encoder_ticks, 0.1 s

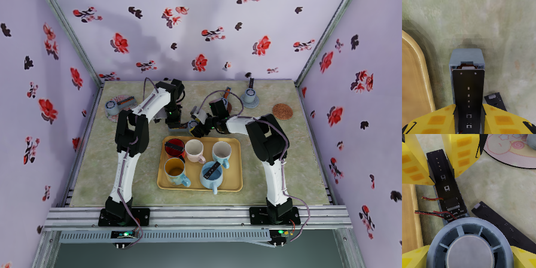R joints 29 124 75 3 -32 -25, 417 23 46, 26 75 -61, 93 -37 -6, 59. L joints -22 135 118 -72 5 -112, 421 111 57, -3 -9 -100, 100 -2 -3, 19. Camera -168 2 960, 51 -1 -86, -1 -100 1
2372,3460,2902,2083,1680,1765,59,1794,3587,3389,1230,2110,777,19

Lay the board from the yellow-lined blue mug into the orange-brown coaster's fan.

2372,3460,2902,2083,1680,1765,17,1789,3594,3402,1221,2112,773,0
